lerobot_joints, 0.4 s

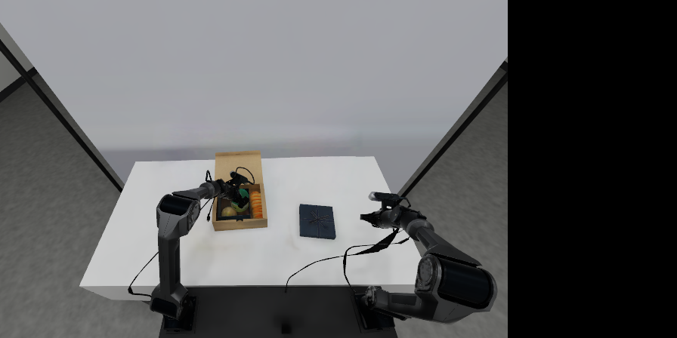R joints -22 82 -37 8 26 -16, 282 -389 172, 42 -8 -90, 17 99 -1, 7. L joints -16 125 -75 -33 18 58, 457 140 83, 40 -30 -87, 69 72 7, 86. Camera -123 48 966, 64 2 -76, 0 -100 -3
{"right_j1.pos": -21.8, "right_j2.pos": 82.4, "right_j3.pos": -36.5, "right_j4.pos": 8.0, "right_j5.pos": 25.9, "right_j6.pos": -16.3, "right_grip.pos": 7, "left_j1.pos": -16.0, "left_j2.pos": 124.6, "left_j3.pos": -74.9, "left_j4.pos": -33.1, "left_j5.pos": 18.3, "left_j6.pos": 58.4, "left_grip.pos": 87}

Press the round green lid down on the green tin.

{"right_j1.pos": -21.8, "right_j2.pos": 82.4, "right_j3.pos": -36.5, "right_j4.pos": 8.0, "right_j5.pos": 25.9, "right_j6.pos": -16.3, "right_grip.pos": 7, "left_j1.pos": -16.0, "left_j2.pos": 124.6, "left_j3.pos": -74.9, "left_j4.pos": -33.2, "left_j5.pos": 18.3, "left_j6.pos": 58.3, "left_grip.pos": 79}
